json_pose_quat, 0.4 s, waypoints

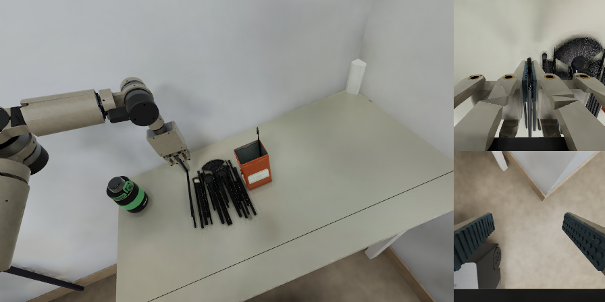R 411 -447 -234, 32 -3 -95, -2 -100 2, 76. L 634 422 60, 0 0 -100, 55 -83 0, 4. Base. Head 25 53. Camera 341 19 607, 53 39 -75, 35 -91 -23
{"right": {"position": [0.411, -0.447, -0.234], "rotation": [0.013, 0.987, -0.009, 0.162], "gripper": 0.076}, "left": {"position": [0.634, 0.422, 0.060], "rotation": [0.001, 0.957, 0.289, 0.000], "gripper": 0.004}, "base": [0.000, 0.000, 0.000], "head": [0.435, 0.923]}

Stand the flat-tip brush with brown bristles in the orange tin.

{"left": {"position": [0.648, 0.403, 0.121], "rotation": [-0.153, 0.949, 0.235, 0.142], "gripper": 0.000}, "base": [0.000, 0.000, 0.001], "head": [0.433, 0.921]}
